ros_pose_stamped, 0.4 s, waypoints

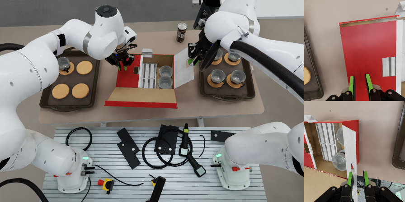R 382 -211 221, -8 35 -93, -8 -93 -35, 25. L 403 123 170, 1 0 -100, -8 -100 0, 24. Camera -151 -9 959, 42 0 -91, -4 -100 -1
right_pose: {position: {x: 0.3819, y: -0.2112, z: 0.2206}, orientation: {x: -0.982, y: 0.031, z: 0.046, w: 0.178}}
right_gripper: {position: 0.0249}
left_pose: {position: {x: 0.4026, y: 0.1234, z: 0.1700}, orientation: {x: -0.999, y: 0.039, z: -0.003, w: 0.000}}
left_gripper: {position: 0.0239}

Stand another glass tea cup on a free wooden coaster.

right_pose: {position: {x: 0.3818, y: -0.2112, z: 0.2205}, orientation: {x: -0.982, y: 0.030, z: 0.046, w: 0.178}}
right_gripper: {position: 0.0242}
left_pose: {position: {x: 0.3522, y: -0.0334, z: 0.1597}, orientation: {x: -0.999, y: 0.038, z: -0.003, w: 0.000}}
left_gripper: {position: 0.0238}
